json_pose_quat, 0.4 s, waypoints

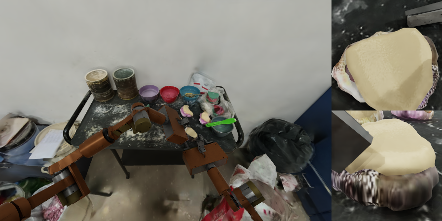R 657 -115 15, 93 29 -21, 30 -96 0, 75. L 682 -91 45, 19 -68 -71, -97 -26 -1, 71. Base. Camera 294 -2 593, 69 2 -73, 1 -100 -2
{"right": {"position": [0.657, -0.115, 0.015], "rotation": [0.093, -0.771, -0.117, -0.620], "gripper": 0.075}, "left": {"position": [0.682, -0.091, 0.045], "rotation": [0.230, 0.731, -0.565, 0.305], "gripper": 0.071}, "base": [0.000, 0.000, 0.000]}

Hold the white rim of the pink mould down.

{"right": {"position": [0.658, -0.114, 0.015], "gripper": 0.069}, "left": {"position": [0.685, -0.092, 0.042], "rotation": [0.229, 0.733, -0.563, 0.305], "gripper": 0.070}}
